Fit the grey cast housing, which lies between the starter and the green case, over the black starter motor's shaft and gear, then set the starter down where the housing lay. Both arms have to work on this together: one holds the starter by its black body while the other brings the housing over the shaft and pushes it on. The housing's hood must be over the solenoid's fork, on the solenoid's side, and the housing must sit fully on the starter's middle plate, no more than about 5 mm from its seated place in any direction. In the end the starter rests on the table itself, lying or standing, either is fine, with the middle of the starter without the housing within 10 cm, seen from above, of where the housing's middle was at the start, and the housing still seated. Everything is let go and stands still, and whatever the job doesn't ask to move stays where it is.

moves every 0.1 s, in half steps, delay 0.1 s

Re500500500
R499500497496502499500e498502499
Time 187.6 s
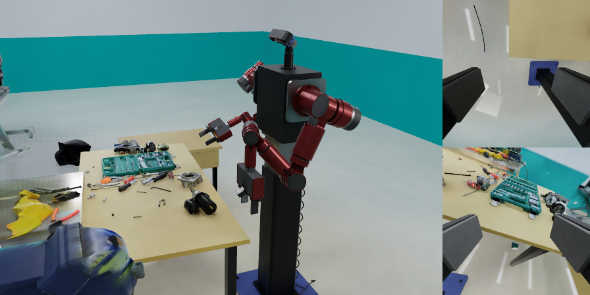C521 R475691800414541468455472585078e598654846 L528689591501600503465497594077e572666603

R496500492491504497500e494506498
R493500489487504495500e492510499
R492500487483506494500e490512498
R490498481479508493500e486514497
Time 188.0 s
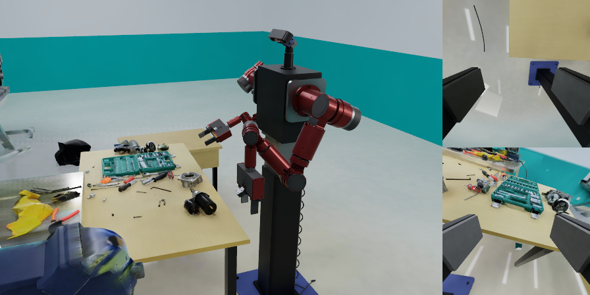C521 R474692798415541468457480588078e597656845 L528689591501600503465497594077e572666603

R489498479477508492500e484516496
R488498474474508490500e482518496
R487500472470510489500e481520495
R486498469466512488500e476522496
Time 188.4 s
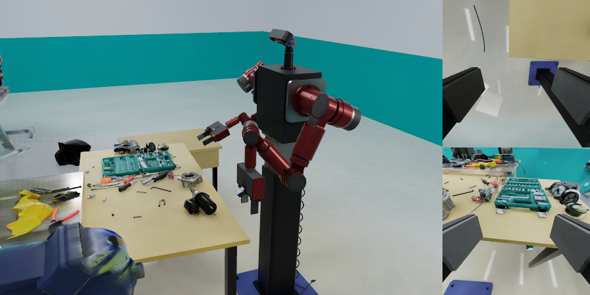C521 R472692794416541466463500593078e594659845 L528689591501600503465497594077e572666603

R487498465465512485500e474522495
R486498461463512484500e472524494
R486498457461512484500e469524491
R487498455460512481500e467526490
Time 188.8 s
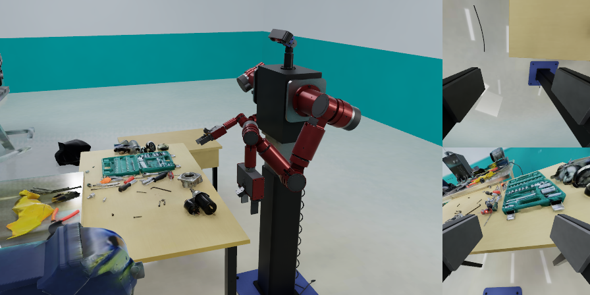C521 R469692786417541463474530592078e588664843 L528689591501600503465497594077e572666603

R487496453459512479500e465526491
R489496449459512477500e461526490
R489496447458512476500e459526489
R490494445456512475500e459524489
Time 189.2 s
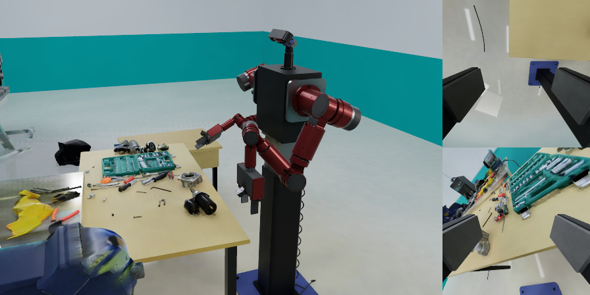C521 R467692776421543457491561579078e581669841 L528689591501600503465497594077e572666603

R493496444458512474500e457524489
R496496441459512472500e454522487
R498494440460512470500e452522487
R500494441460512469500e450520486
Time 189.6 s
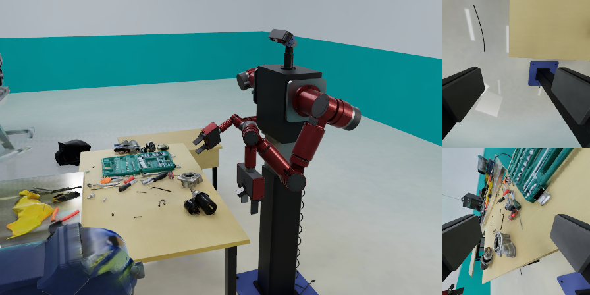C521 R466692764426545451514582555078e572674839 L528689591501600503465497594077e572666603

R502494441463512467500e450518486
R504494442465512466500e449518483
R504494442465512466500e448514485
R507496445467512467500e448512485
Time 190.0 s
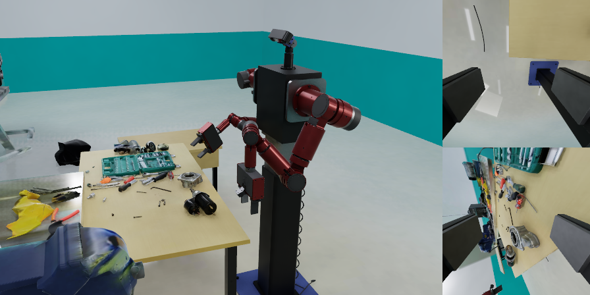C521 R467692752433549445541587528078e561678836 L528689591501600503465497594077e572666603

R510498448470512466500e448510485
R512498449474512465500e447508483
R513498454476512466500e445506482
R512498455478514467500e446504485
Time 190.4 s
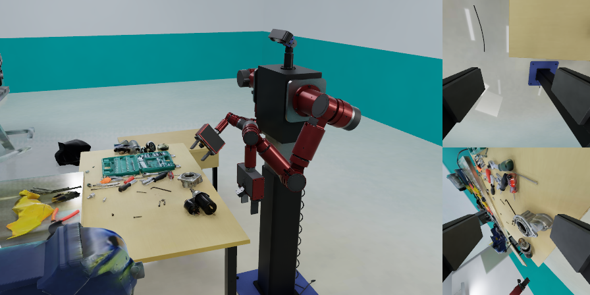C521 R470692741441554440566575504078e550680833 L528689591501600503465497594077e572666603

R514500461481514465500e447502483
R516500463483514466500e449500483
R513502469486516467500e449498483
R512504472490516469500e450496484
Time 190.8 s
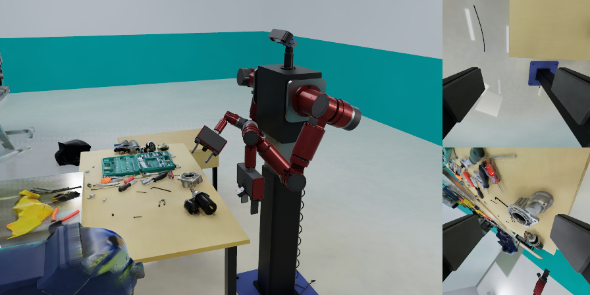C521 R474693732451561438584551483078e539680829 L528689591501600503465497594077e572666603

R513504477491516471500e452494485
R511504481491518473500e455494488
R510506484494518475500e456492486
R509508488496518475500e457490484
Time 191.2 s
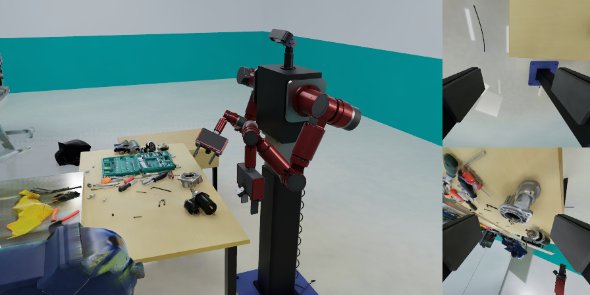C521 R477695729456567440590532470077e530679827 L528689591501600503465497594077e572666603

R508506490497518478500e460490488
R506506496499518480500e462490488
R503506497499518480500e464488489
R503506499500518483500e465488490
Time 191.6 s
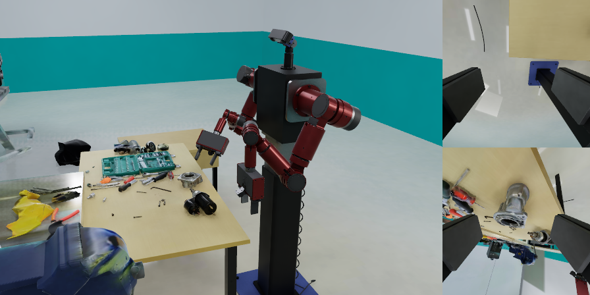C521 R479697727460573445589515457077e522677824 L528689591501600503465497594077e572666603

R502504501501518485500e469488491
R501506504500518487500e473490492
R499506504500516489500e477490494
R501506504502514490500e477490492
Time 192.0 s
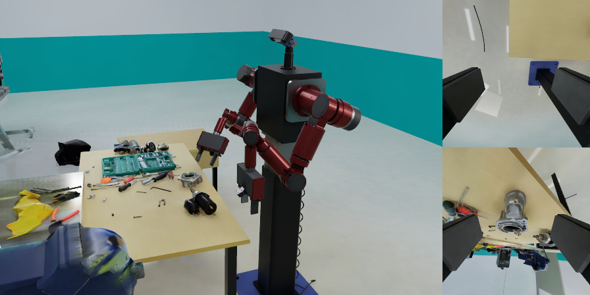C521 R479699728462578450583505445077e516675822 L528689591501600503465497594077e572666603

R498504506503512492500e479490493
R498502506503512492500e481492493
R499502504500510494500e485492495
R497500501499508496500e490494498
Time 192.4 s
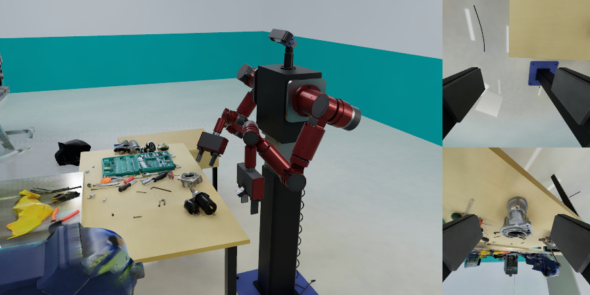C521 R479700729463581455578501437077e512673821 L528689591501600503465497594077e572666603

R499500504501506498500e492496497
Re496498499
Re498500499
hold
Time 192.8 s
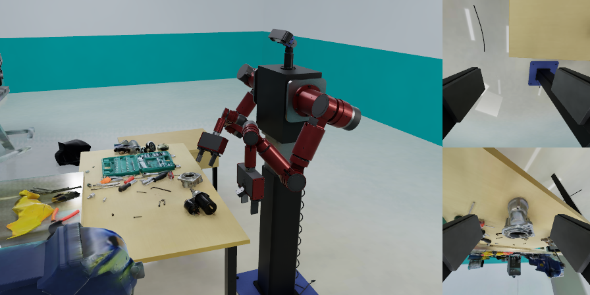C521 R479700729462582456576500435077e510672820 L528689591501600503465497594077e572666604

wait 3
L491500507499506502500e497498501
L463502525499524504500e488494504
L432502552497548508500e475488510
L409502580493568512500e467484516
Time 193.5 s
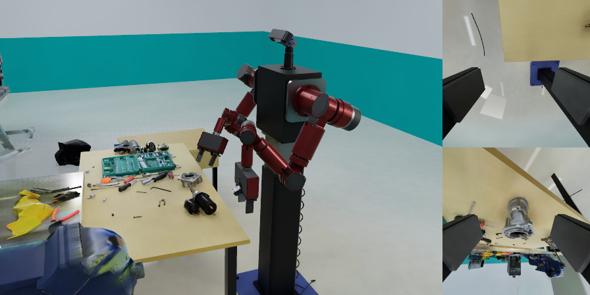C521 R479700729462582456576500435077e510672820 L522689595499600503479497598077e570665604

L398502606491580514500e461478520
L400504623489588513500e455474524
L409504635486592514500e456472527
L423506636484588514500e458472527
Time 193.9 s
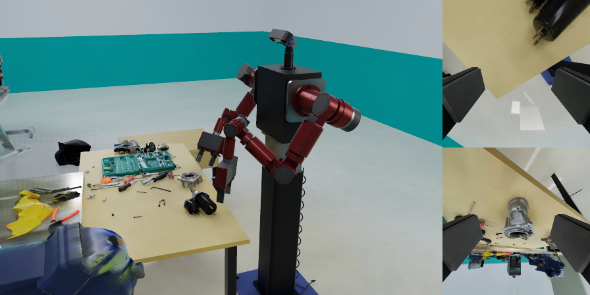C521 R479700729462582456576500435077e510672820 L499690622487599499547507588077e561659609

L441508628483582513500e463472527
L458510610483570511500e470476525
L473510582487552508500e478480520
L485504548492530504500e487488512
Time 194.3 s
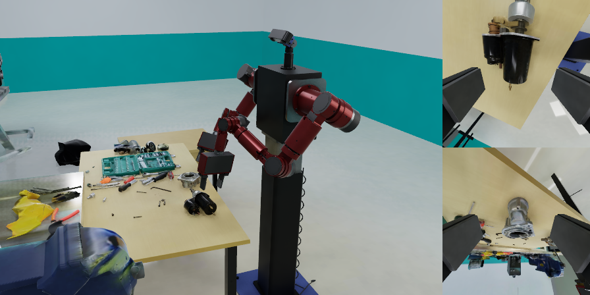C521 R479700729462582456576500435077e510672820 L489692644479598497581519555077e555655614

L496500518497512501500e494494504
hold
hold
hold
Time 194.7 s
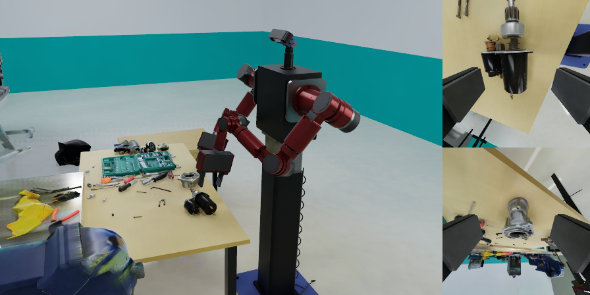C521 R479700729462582456576500435077e510672820 L488693648477597497586521547077e554654615

hold
R498506495501500498486 L498508499500500506494
R493510491501500498486 L498516499497500514494
R490514486500500500495 L501526498498498518500
R491518484 L501530498497500520500e550556510
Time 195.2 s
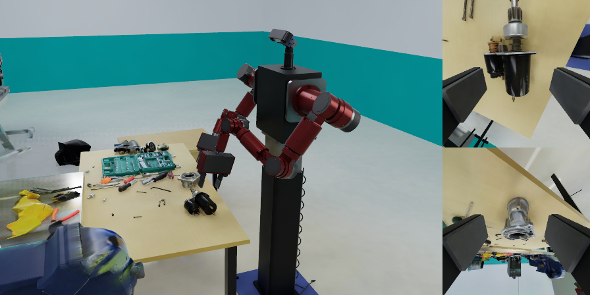C521 R478701728463582457575500434065e510672819 L487694648470595496584528547073e556657614

R491518484 L503532497496500522500e557560519
R493510489 L507522505500500511500
R493512491 L506522500498500510500
R492518487 L498522499497500520500e550542514
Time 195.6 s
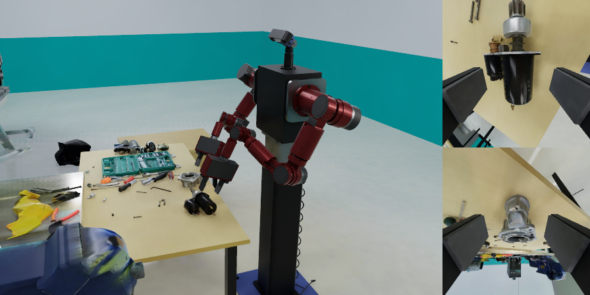C521 R476704725463582457575500434064e510672818 L487699648457590494579540546073e565666615

R490520486 L503530497498500518500e562548522
R493514491 L506524502500498511500
R494512494 L500520500500500506500
R495514492 L494520500500500506500e528518523
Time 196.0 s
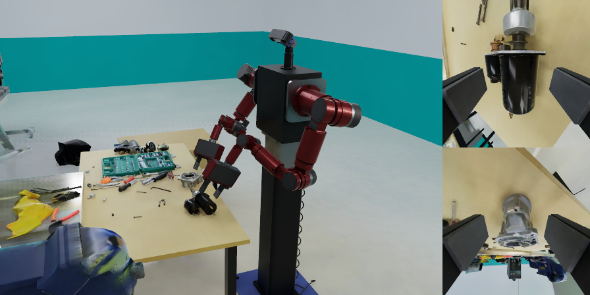C521 R475708723463582457575500434064e510672817 L486703647447584493574550545073e574673618

R495516492 L495520496498500506500e531522532
R495514492 L499520504501500504500
R494512494 L497516501
R497506497 L498508499
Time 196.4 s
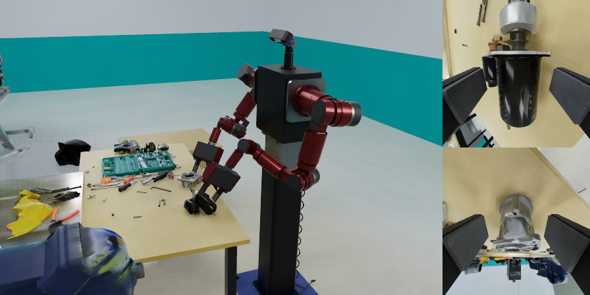C521 R473711721463582457575500434064e510672816 L485707647443582492572554545072e579676621

R497506497 L496506499e515508529
R498508495 L494508498e517510536
R498508495 L497512503
R497508497 L496510501
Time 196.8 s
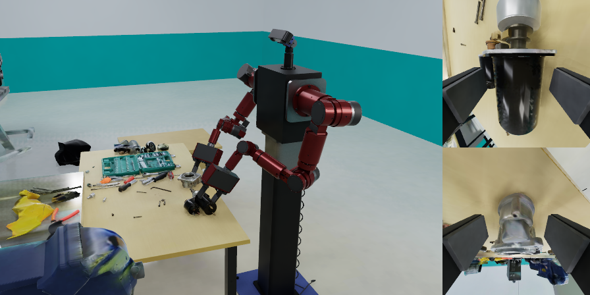C521 R473712720463582457575500434064e510672816 L484709647443582492571554545072e580677625

R497508497 L496508499
R497506497 L496506499e507504517
R497506497 L496506501e508504520
R497506497 L499506504
